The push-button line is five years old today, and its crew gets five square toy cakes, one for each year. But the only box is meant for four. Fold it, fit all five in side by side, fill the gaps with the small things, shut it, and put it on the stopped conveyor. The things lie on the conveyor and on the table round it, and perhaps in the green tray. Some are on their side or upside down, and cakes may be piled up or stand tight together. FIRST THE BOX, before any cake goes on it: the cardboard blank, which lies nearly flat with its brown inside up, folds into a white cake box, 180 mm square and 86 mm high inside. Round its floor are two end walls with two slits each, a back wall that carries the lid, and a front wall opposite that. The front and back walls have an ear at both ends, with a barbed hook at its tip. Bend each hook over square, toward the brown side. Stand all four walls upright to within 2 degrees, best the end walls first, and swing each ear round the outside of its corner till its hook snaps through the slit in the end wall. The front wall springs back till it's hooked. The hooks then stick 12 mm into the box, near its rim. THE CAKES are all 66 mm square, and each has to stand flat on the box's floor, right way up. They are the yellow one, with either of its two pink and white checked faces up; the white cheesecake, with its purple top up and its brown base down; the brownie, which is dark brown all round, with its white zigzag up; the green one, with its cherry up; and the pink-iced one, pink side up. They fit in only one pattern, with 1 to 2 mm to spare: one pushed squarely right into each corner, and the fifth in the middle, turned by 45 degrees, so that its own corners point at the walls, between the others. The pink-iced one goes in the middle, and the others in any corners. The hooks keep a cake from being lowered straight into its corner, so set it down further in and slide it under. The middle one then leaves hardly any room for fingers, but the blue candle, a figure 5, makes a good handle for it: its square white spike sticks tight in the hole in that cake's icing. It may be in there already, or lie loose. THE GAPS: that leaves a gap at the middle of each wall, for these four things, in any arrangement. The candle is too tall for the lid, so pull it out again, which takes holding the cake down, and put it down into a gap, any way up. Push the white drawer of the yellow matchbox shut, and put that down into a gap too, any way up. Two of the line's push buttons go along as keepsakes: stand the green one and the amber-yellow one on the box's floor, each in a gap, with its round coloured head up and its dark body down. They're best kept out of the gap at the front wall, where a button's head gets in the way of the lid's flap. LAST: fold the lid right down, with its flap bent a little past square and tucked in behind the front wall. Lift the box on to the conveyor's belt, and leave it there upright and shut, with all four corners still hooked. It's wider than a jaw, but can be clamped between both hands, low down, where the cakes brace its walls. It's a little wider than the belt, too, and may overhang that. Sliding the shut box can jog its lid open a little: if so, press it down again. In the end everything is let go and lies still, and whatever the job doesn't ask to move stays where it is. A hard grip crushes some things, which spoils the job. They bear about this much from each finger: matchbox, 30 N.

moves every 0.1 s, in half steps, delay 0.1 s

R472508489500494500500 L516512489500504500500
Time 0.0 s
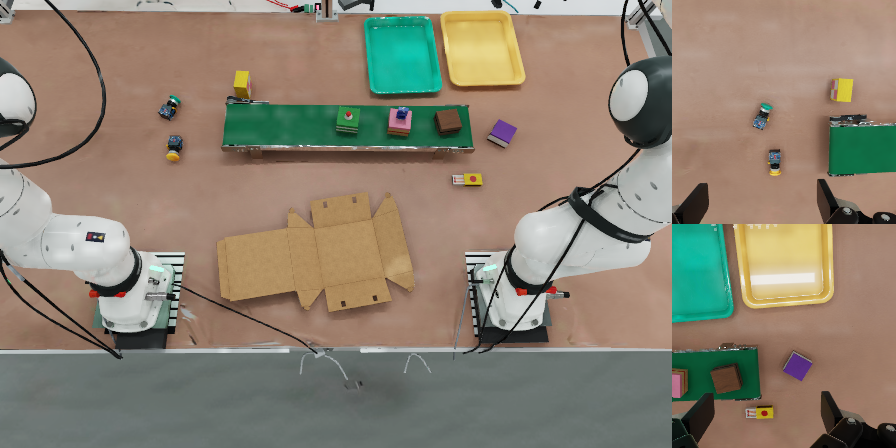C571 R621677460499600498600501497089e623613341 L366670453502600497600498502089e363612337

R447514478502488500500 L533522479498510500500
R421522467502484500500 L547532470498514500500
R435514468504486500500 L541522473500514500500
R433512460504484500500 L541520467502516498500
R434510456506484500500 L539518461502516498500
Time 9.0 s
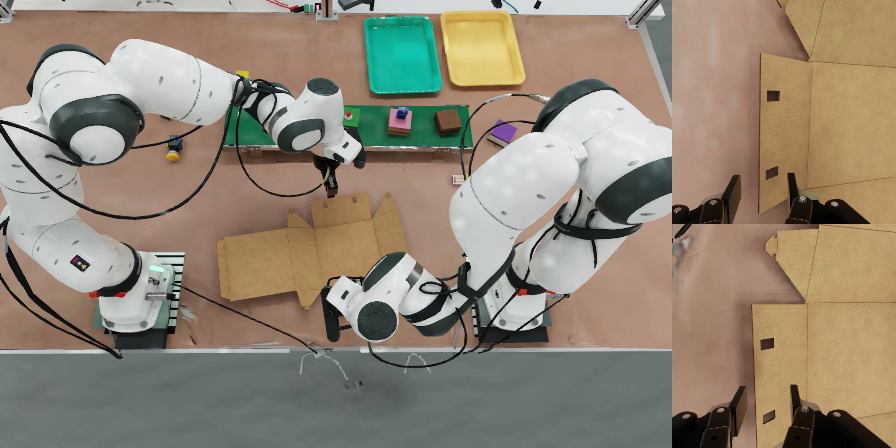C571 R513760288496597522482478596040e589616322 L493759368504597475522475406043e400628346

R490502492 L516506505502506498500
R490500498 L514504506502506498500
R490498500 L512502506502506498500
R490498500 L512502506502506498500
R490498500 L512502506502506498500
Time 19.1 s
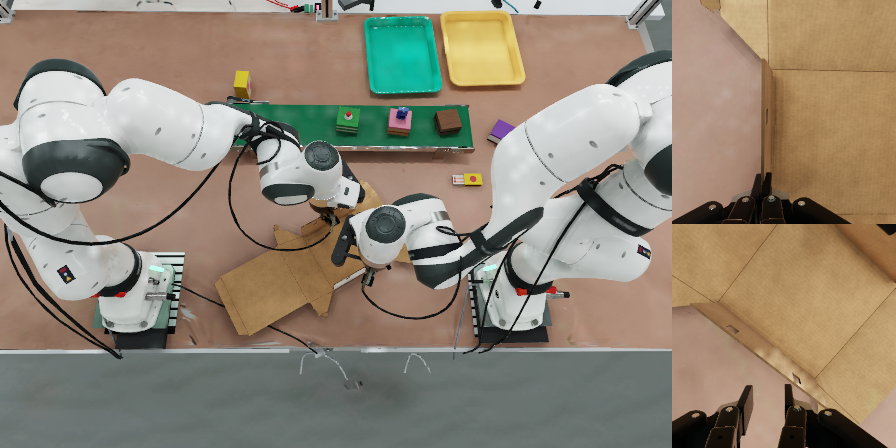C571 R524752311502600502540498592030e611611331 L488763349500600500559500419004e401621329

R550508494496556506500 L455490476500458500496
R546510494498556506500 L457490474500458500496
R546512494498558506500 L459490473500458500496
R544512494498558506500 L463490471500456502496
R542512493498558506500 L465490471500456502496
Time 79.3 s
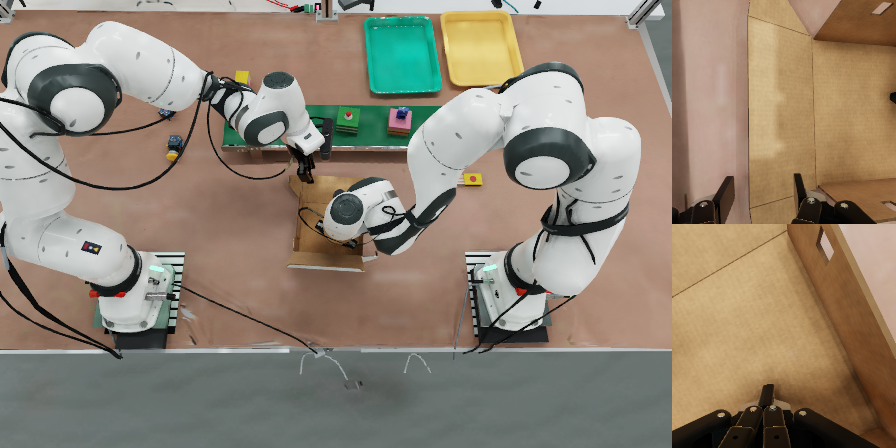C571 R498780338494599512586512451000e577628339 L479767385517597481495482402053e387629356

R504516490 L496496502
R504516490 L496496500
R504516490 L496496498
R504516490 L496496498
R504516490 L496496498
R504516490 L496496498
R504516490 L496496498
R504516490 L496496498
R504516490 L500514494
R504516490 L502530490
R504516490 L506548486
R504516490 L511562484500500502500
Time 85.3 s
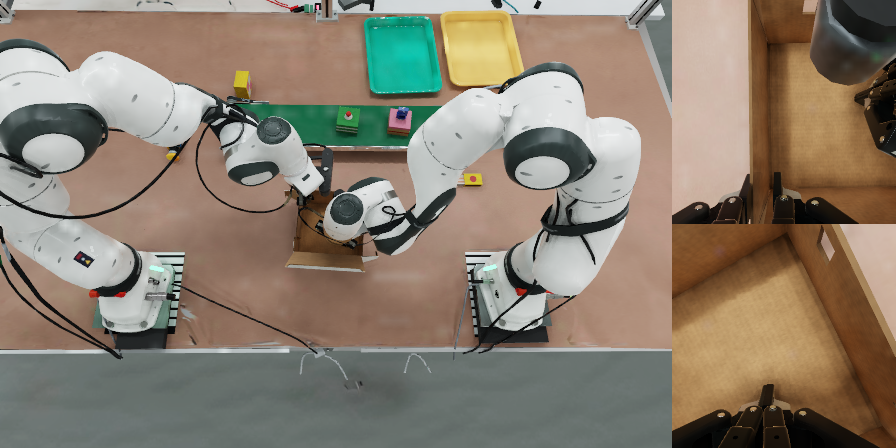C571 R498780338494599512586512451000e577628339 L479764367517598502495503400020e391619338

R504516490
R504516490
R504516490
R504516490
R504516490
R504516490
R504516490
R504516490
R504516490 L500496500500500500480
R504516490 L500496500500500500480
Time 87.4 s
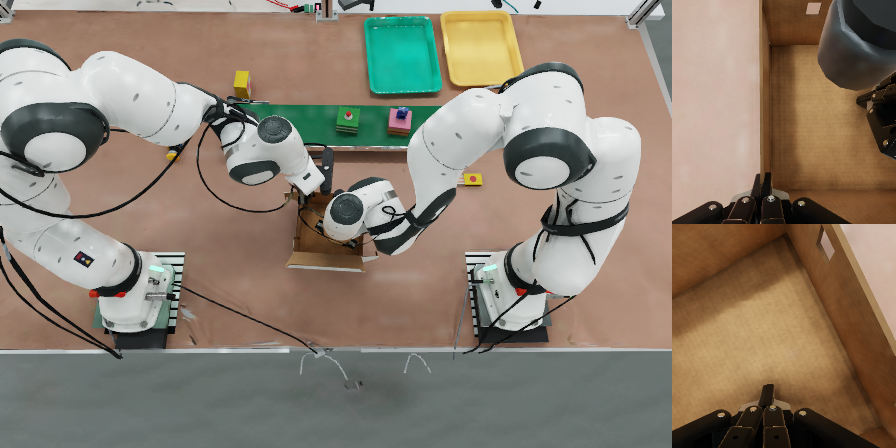C571 R498780337494599512586511450000e577627339 L480764368517598502495503400004e391619339

R508454506498510502500 L498506500
R508426504500506502500 L498506500
R510398504 L498506500
R514378504 L498506500
R520370505508500502500 L498506500
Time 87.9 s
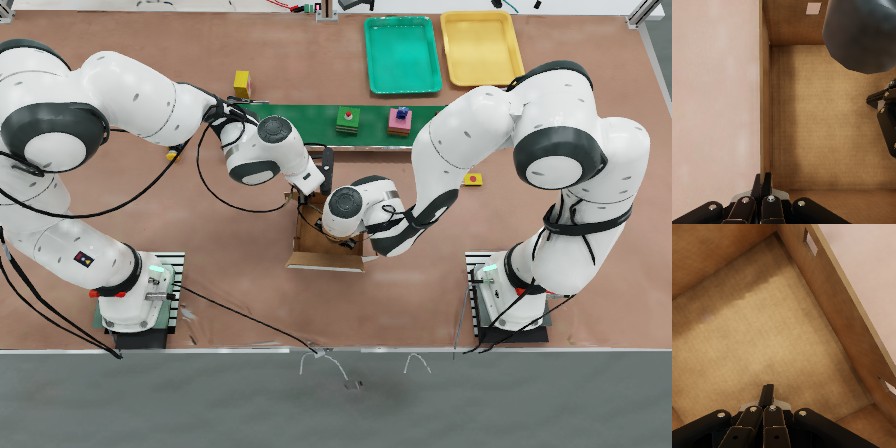C571 R497772336494599508583510445000e582623336 L480764368517598502495503400004e391619339

R524370505508500502500 L498506500
R526374503508498500500 L498506500
R524406507508498500500 L498506500
R520436513508498500500 L498506500
R526450511506482500500 L498506500
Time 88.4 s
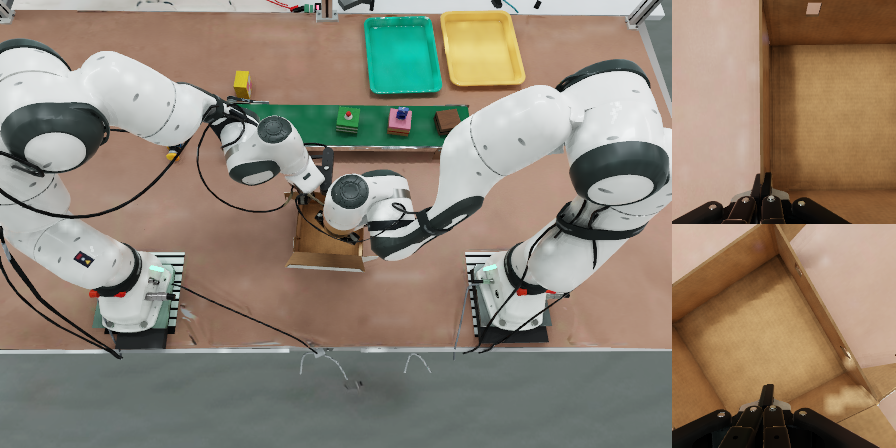C571 R498755334493599510583511445000e593615328 L480764368517598502495503400004e391619339

R530452507502466500500 L498506500
R532444507502456500514 L498506500
R534438509504450502513 L498506500
R536440507508448502523 L498506500
R538446505508448504511 L498506500
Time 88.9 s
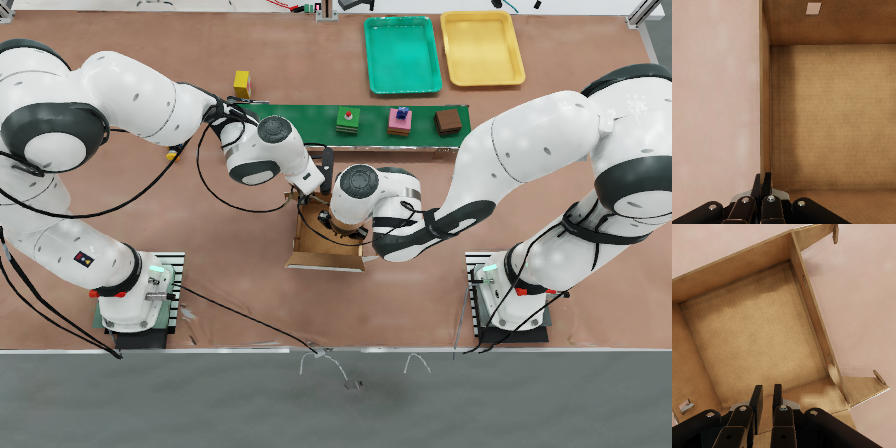C571 R502749333491600503595509472018e600612321 L480764368518598502495503400004e391619339

R538454505508448504522 L498506500
R536460505508448504512 L498506500
R534466505508448504520 L498506500
R532470501508448504510 L498506500
R530472501508448506520 L498506500
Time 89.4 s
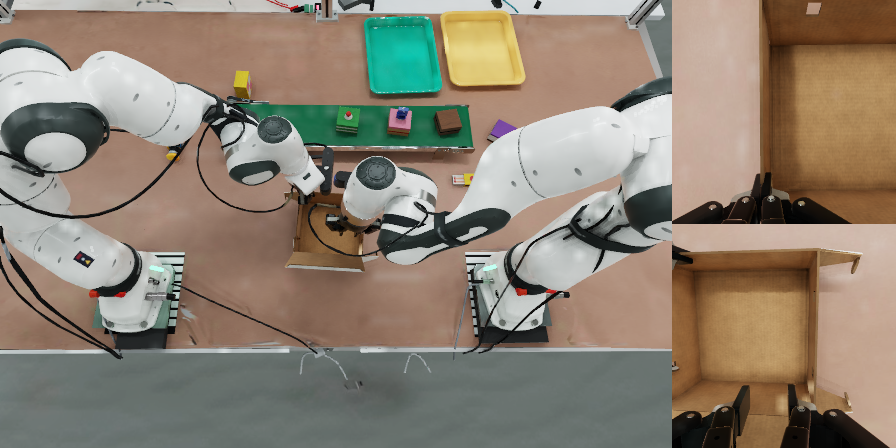C571 R507747333490599500599510502045e605609315 L480764368518598502495503400004e391619339

R530472501508446508510 L498506500
R528474501508446508519 L498506500
R528474501508448510510 L498506500
R526476499506448510514 L498506500
R526476499506448510505 L498506500
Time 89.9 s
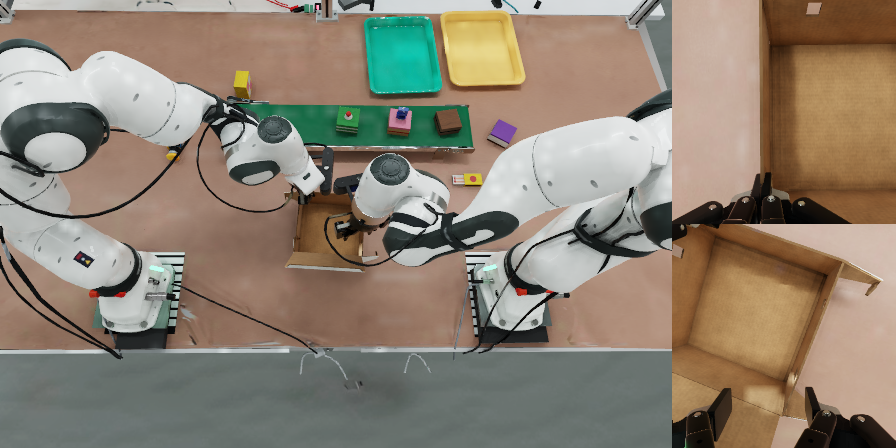C571 R512747331488599496593513535065e609609311 L480764368518598502495503400004e391619339

R526478499508448510505 L498506498
R526480499508448512500 L498506498
R526482497508448512500 L498506498
R526484497508446514500 L498506498
R524484497508446514500 L498506498
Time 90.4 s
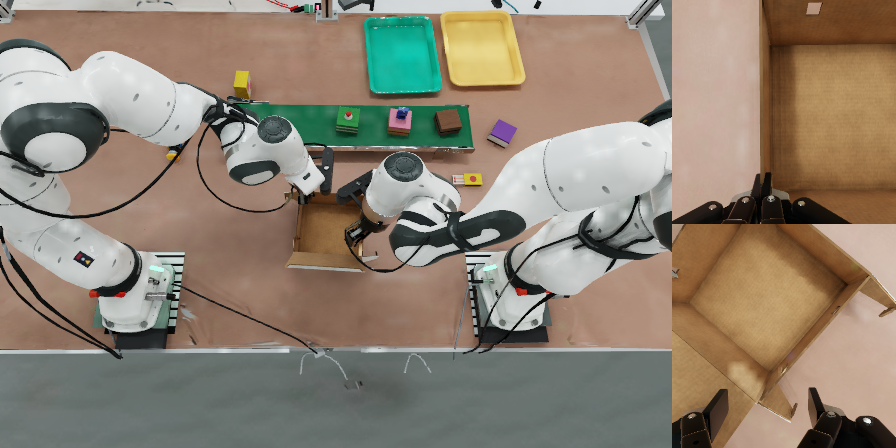C571 R517748330486599492575516564070e613608310 L480764368518598502495503400004e391619339

R524486497508448514500 L498506498
R524488497508448514500 L498506498
R524490497506448514500 L498506498
R524496497505448516500 L498506498
R522500497505448516500 L498506498
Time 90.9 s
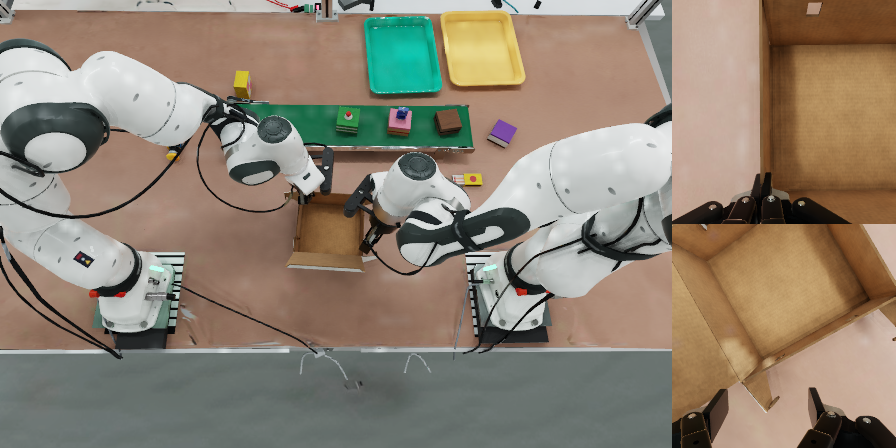C571 R522750329483598488548519586070e615608310 L480764368518598502495503400004e391619339

R520506495507450516500 L498506498
R516508495508454514500 L498506498
R512508494506462514500 L498506498
R506508496504470512500 L498506498
R502508498504476510500 L498506498
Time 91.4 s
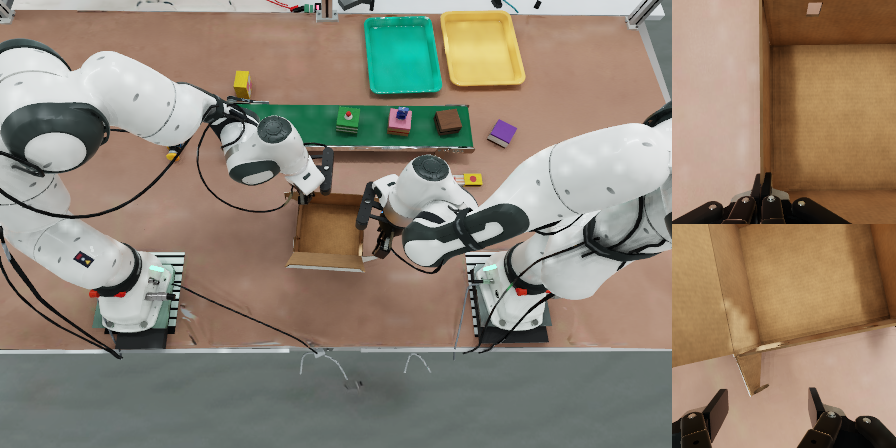C571 R527754327481597485521519596070e615608311 L480764368518598502495503400004e391619339

R498508498504480508500 L498506498
R496508498504480508500 L498506498
R496508498504482508500 L498506498
R496508500502482508500 L498506498
R496502500502488508500 L498506498
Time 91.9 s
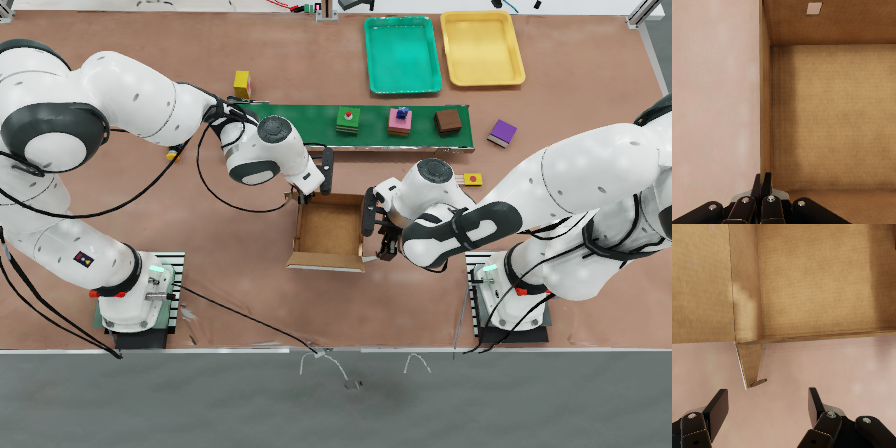C571 R528758327480597484509518598070e613608312 L480764368518598502495503400004e391619339

R492496502502492506500 L498506498
R490492502502496506500 L498506498
R490490502502496506500 L498506498
R490488502502496506500 L498506498
R490488502 L498506498
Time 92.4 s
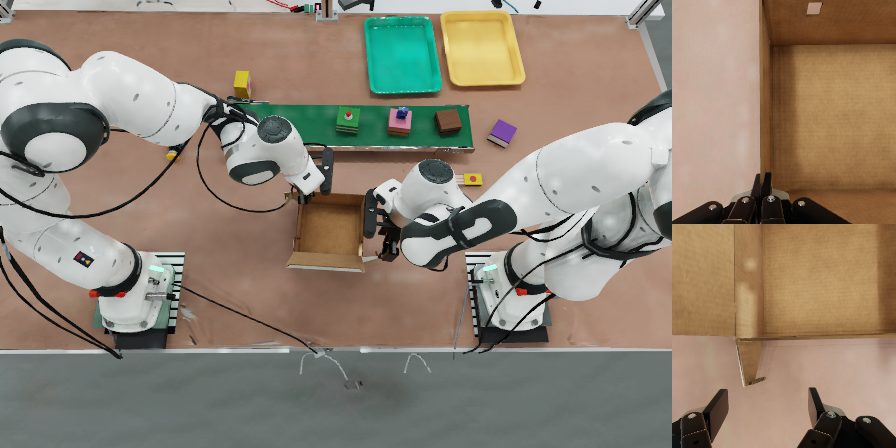C571 R529758327479596483506518598070e612608313 L480764368518598502495503400004e391619339

R492490500 L498506498
R492490500 L498506498
R494492500 L498506498
R496492500 L498506498
R496492500 L498506498
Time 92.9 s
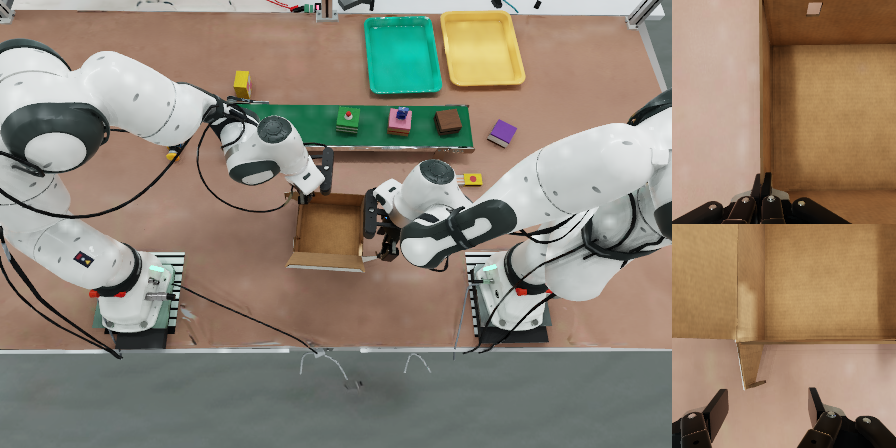C571 R528758327478596484505517598070e612608313 L480764368518598502495503400004e391619339

R496492500 L498506498
R498494500 L498506498
R500496500 L498506498
L498506498
L498506498
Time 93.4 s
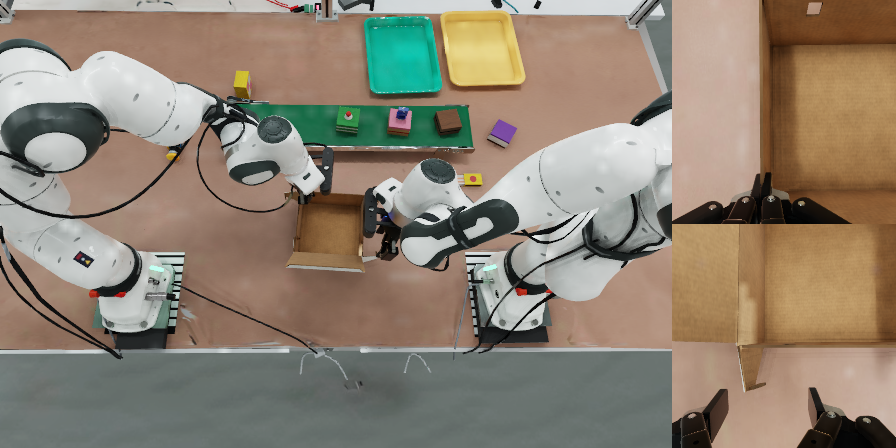C571 R527757327477596484505517598070e613608313 L480764368518598502495503400004e391619339

R502502498 L498506498
R502502498 L498506498
R502502498 L498506498
L498506498
L498506498
L498506498
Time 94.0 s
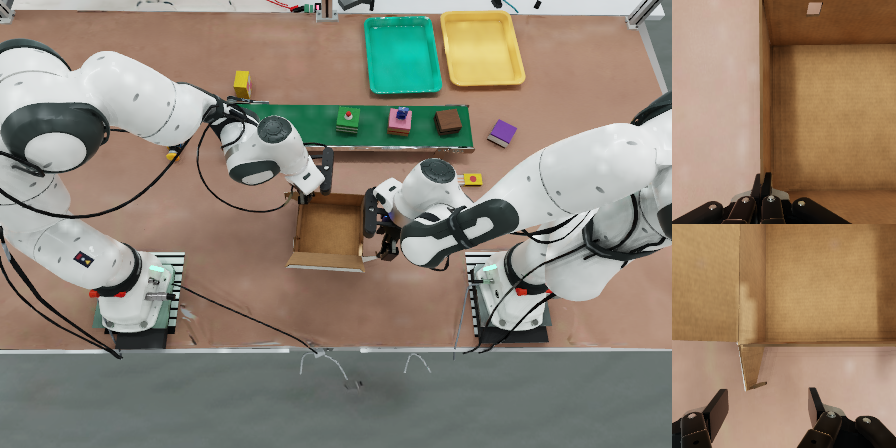C571 R527757327478596484505518598070e613608313 L480764368518598502495503400004e391619339

R498500494500502498500 L498506498
R498500490500504496500 L498506498
R496498490 L498506498
R496498492 L498506498
R496520494 L498506498
R496540496 L498506498
R496562496 L498506498
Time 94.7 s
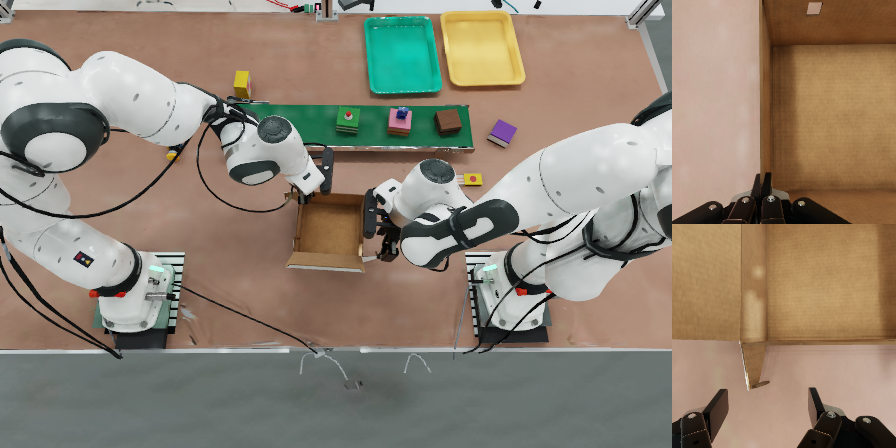C571 R528758326478596483506519598070e611608313 L480764368518598502495503400004e391619339

R496580498 L498506498
R494570500 L498506498
R490552502 L498506498
R488532514 L498506498
R489518524 L498506498
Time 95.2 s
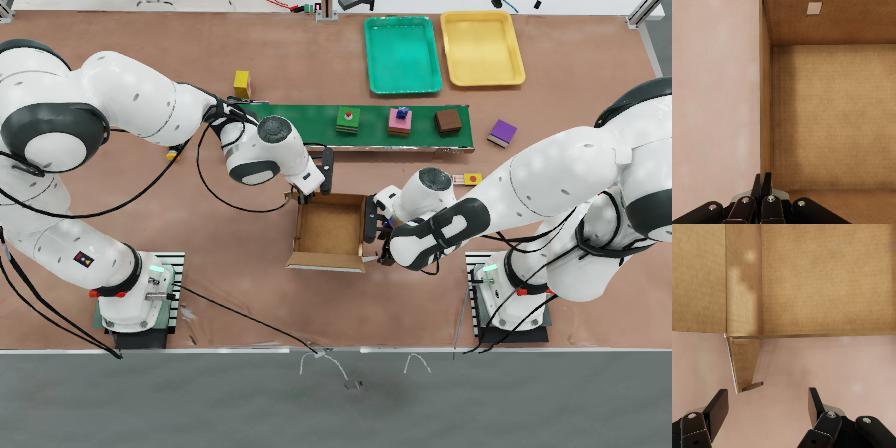C571 R529766325479596483507519598070e603610315 L480764368518598502495503400004e391619339

R489512534 L498506498
R488512544 L498506498
R486512548 L498506498
R482514545 L498506498
R476516543 L498506498
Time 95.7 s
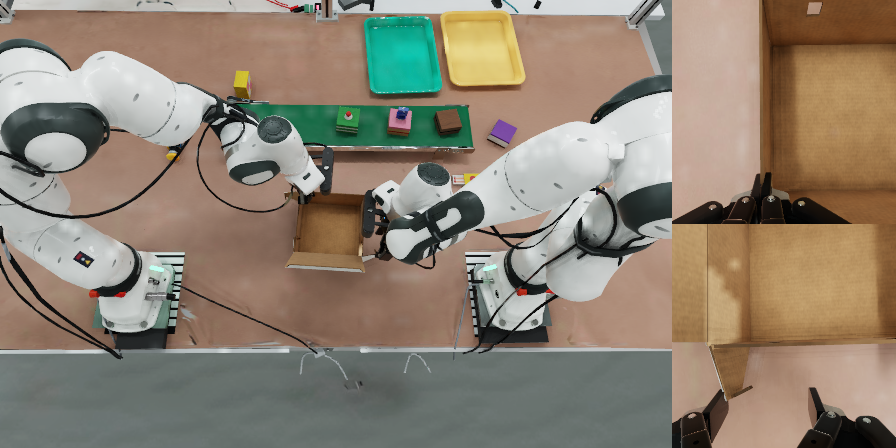C571 R527765330477596484507518598070e602610317 L480764368518598502495503400004e391619339

R473518541 L498506498
R469518537 L498506498
R469518533 L498506498
R471518529 L498506498
R477518523 L498506498
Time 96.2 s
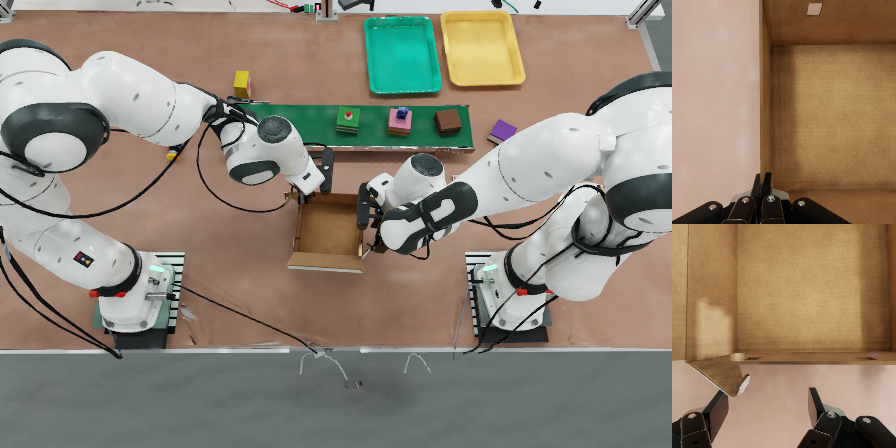C571 R523765335477596483506518598070e600611319 L480764368518598502495503400004e391619339

R479518521 L498506498
R477518519 L498506498
R475518519 L498506498
R475516519 L498506498
R479516517 L498506498
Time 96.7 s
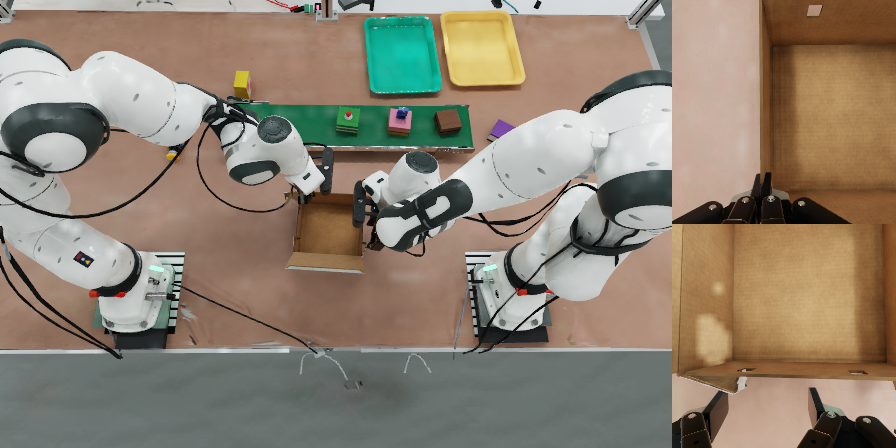C571 R521765336477596483505518598070e598612320 L480764368518598502495503400004e391619339

R483516515 L498506498
R485516516 L498506498
R487516516 L498506498
R488514514 L498506498
R488512512 L498506498
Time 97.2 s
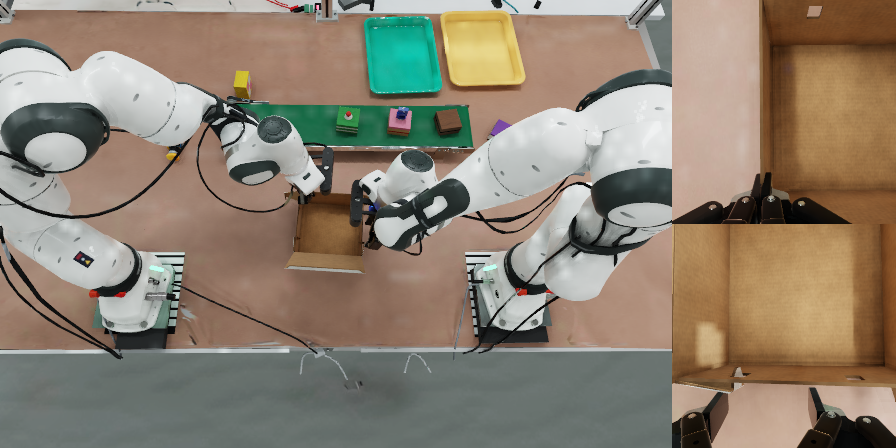C571 R520767337479596483506518598070e596612321 L480764368518598502495503400004e391619339

R488506508 L498506498
R490502504 L498506498
R494498500 L498506498
R496496498 L498506498
R498494498 L498506498
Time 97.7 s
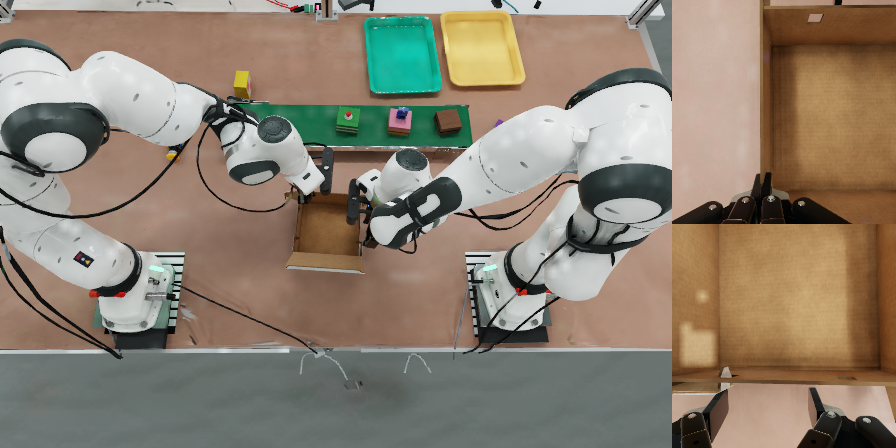C571 R519768338480597484507518598070e594613322 L480764368518598502495503400004e391619339

R500494500 L498506498
R502496500 L498506496
R502496500 L498506496
R504496500 L498506496
R504496500 L498506496
R504496500 L498506496
R504496500 L498506496
R514494502 L498506496
R522492505 L498506496
R532472507 L498506496
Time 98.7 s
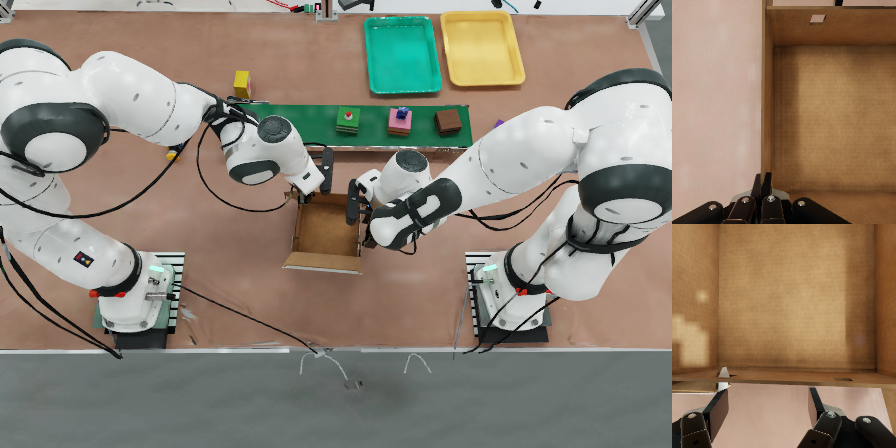C571 R519768339479597484507517598070e596613322 L480764368518598502495503400004e391619339

R540452505 L498506496
R546428508 L498506496
R554410504 L498506496
R559418522504496496500 L498506496
R561434538512498496500 L498506496
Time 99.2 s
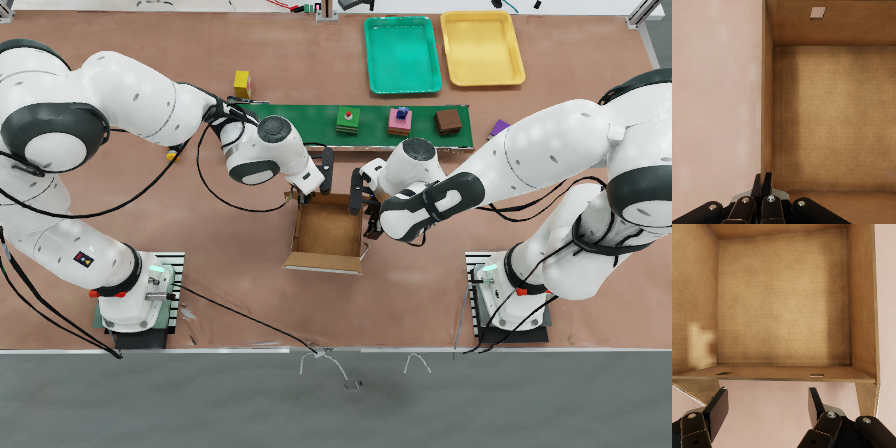C571 R520756344477596487507515599070e605610319 L480764368518598502495503400004e391619339

R558456544514498494500 L498506496
R551482526508498494500 L498506496
R543506518506498492500 L498506496
R540520513504496492500 L498506496
R536528513504496494500 L498506496
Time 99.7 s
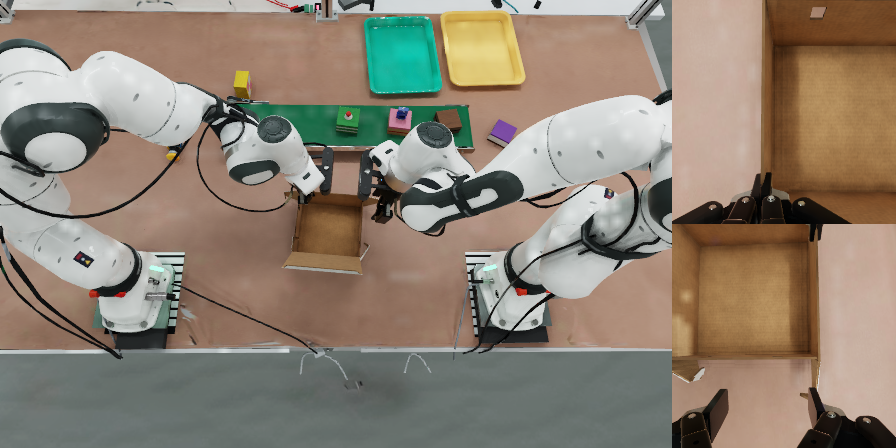C571 R525750353477597496508506600070e615608316 L480764368518598502495503400004e391619339

R532530513504496494500 L498506496
R528532511504496494500 L498506496
R526532509504496494500 L498506496
R524532509502498494500 L498506496
R524532507502498494500 L498506496
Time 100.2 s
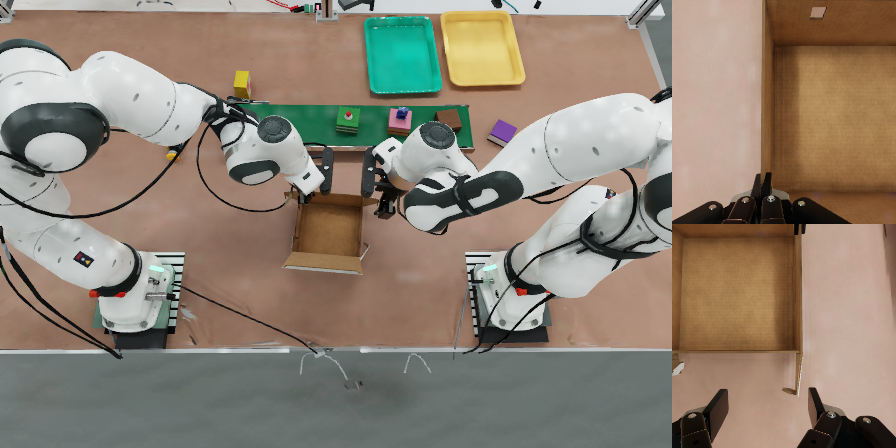C571 R526751357477597500507502600070e614608317 L480764368518598502495503400004e391619339

R524532507502498494500 L498506496
R524530503500498494500 L498506496
R522528497500498494500 L498506496
R522524493498498494500 L498506496
R520522491498498494500 L498506496
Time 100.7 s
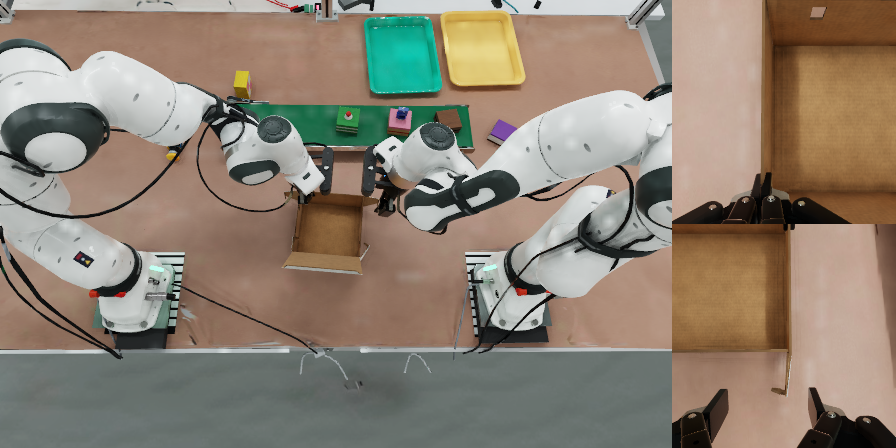C571 R527753359477597502508500600070e612608318 L480764368518598502495503400004e391619339

R520522491498498494500 L498506496
R520520491498498494500 L498506496
R518518493498498494500 L498506496
R512512494 L498506496
R506506496 L498506496
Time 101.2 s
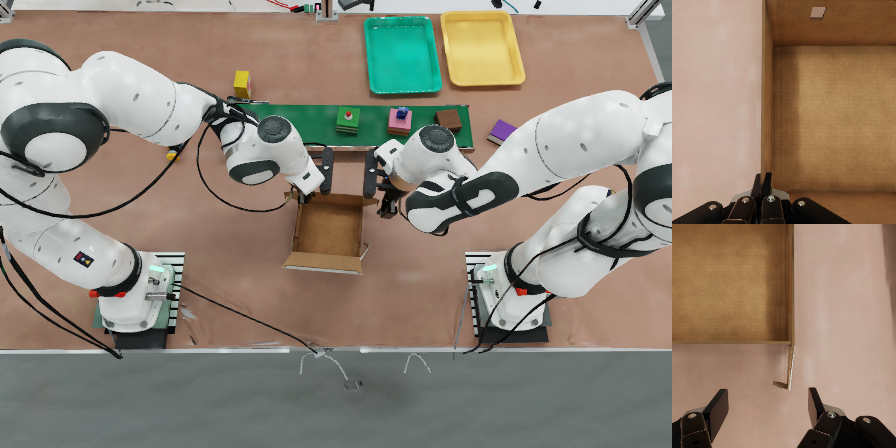C571 R529755358480598501507500600070e611608318 L480764368518598502495503400004e391619339

L498506496
L498506496
L498506496
R498498496 L498506496
R498498496 L498506496
R498498498 L498506496
L498506496
L498506496
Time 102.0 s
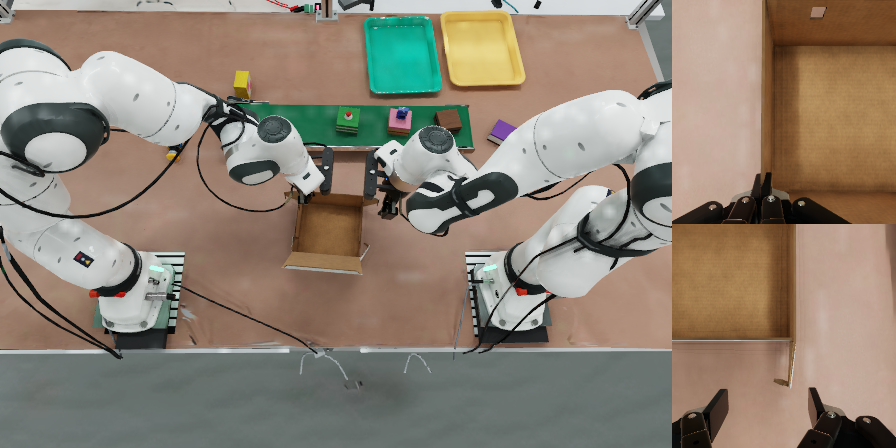C571 R529756358480598501507500600070e611609319 L480764368518598502495503400004e391619339

L498506496
R498518498 L498506496
R496540498 L498506496
R494560498500502500500 L498506496
R492574500 L498506496
R492562500 L498506496
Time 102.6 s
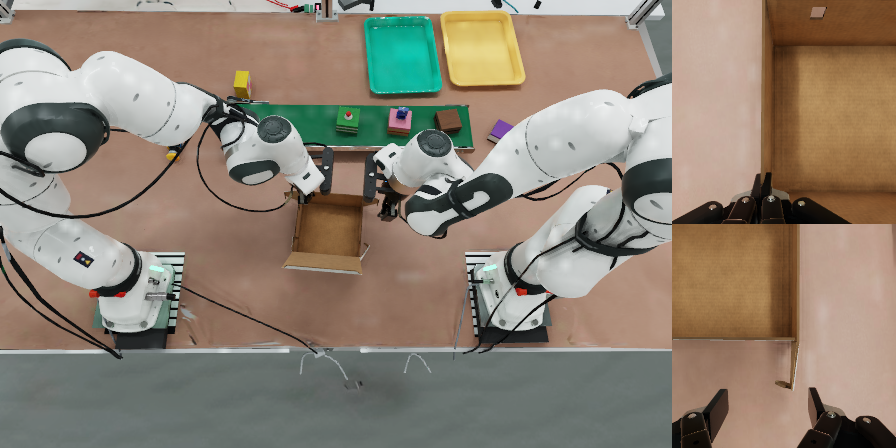C571 R529761357480598501507500600070e607610321 L480764368518598502495503400004e391619339

R492542502 L498506496
R488520494 L498506496
R487504484 L498506496
R483498473 L498506496
R481498467 L498506496
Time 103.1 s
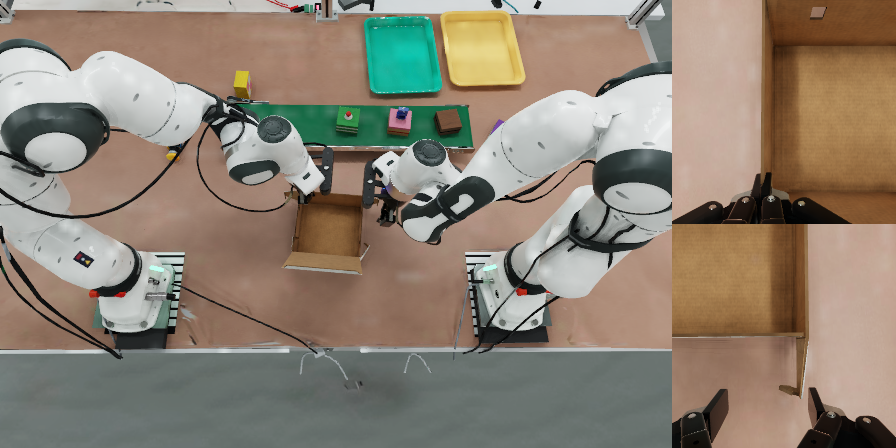C571 R529766355482598501507500600070e601611324 L480764368518598502495503400004e391619339

R479498465 L498506496
R479498465 L498506496
R475500469 L498506496
R471500471 L498506496
R477500481 L498506496
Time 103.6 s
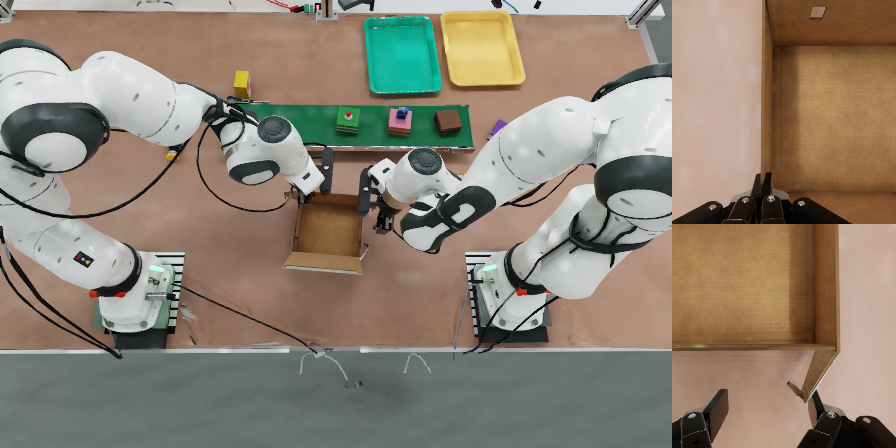C571 R526766350481598501508501600070e600611323 L480764368518598502495503400004e391619339

R474502487 L498506496
R472502491 L498506496
R468502493 L498506496
R472504497 L498506496
R470504499 L498506496
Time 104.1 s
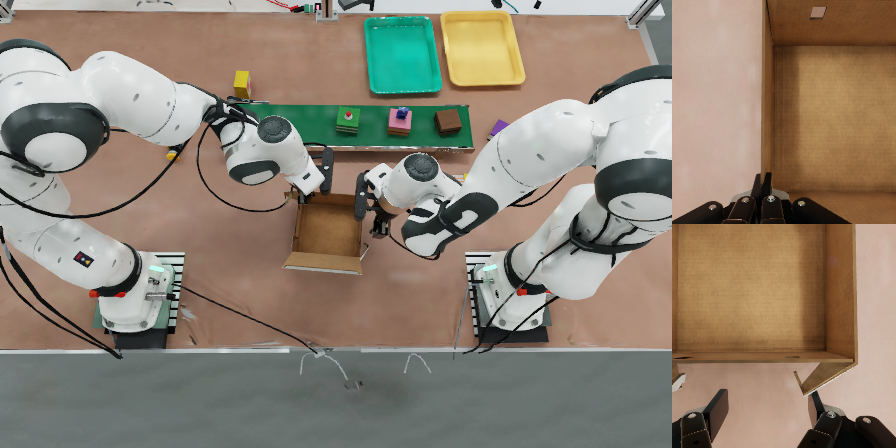C571 R524765347481598501508500600070e600612322 L480764368518598502495503400004e391619339

R470504501 L498506496
R466504503 L498506496
R468504503 L498506496
R472504505 L498506496
R478504505 L498506496
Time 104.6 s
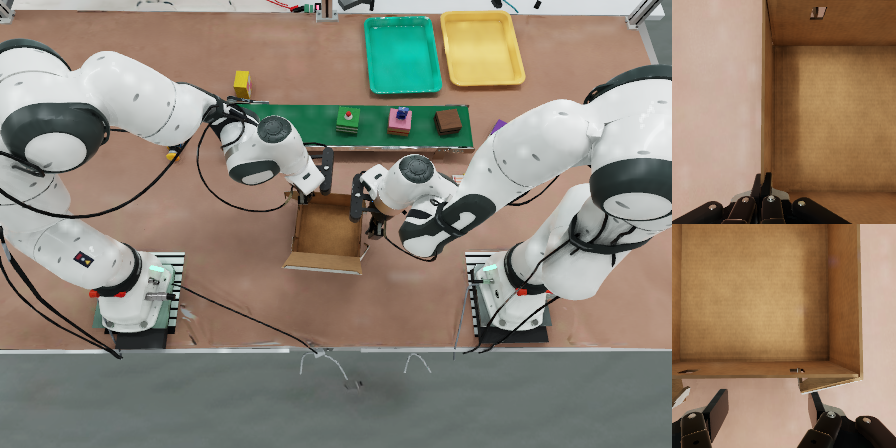C571 R521765347480598501508500600070e598612323 L480764368518598502495503400004e391619339

R482504503 L498506496
R484504503 L498506496
R486504504 L498506496
R486504504 L498506496
R488502504 L498506496
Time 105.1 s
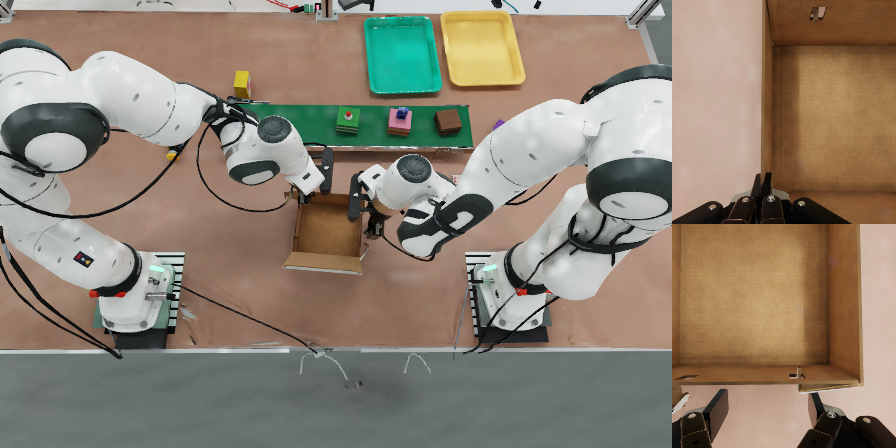C571 R520766347481598501508500600070e597612323 L480764368518598502495503400004e391619339

R488500502 L498506496
R490498502 L498506496
L498506496
L498506496
L498506496
